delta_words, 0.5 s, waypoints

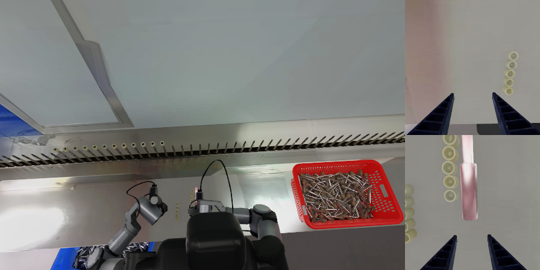R -18 1352 176, -11 97 21, 99 11 4, 41. L -241 1281 186, -2 98 21, 100 0 6, 53. Camera 1425, 0 89 45, 100 0 0

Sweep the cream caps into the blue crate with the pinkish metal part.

R right 2 up 14 near 2 tipaway 0 open 1 L left 1 near 1 tipaway 0 close 1
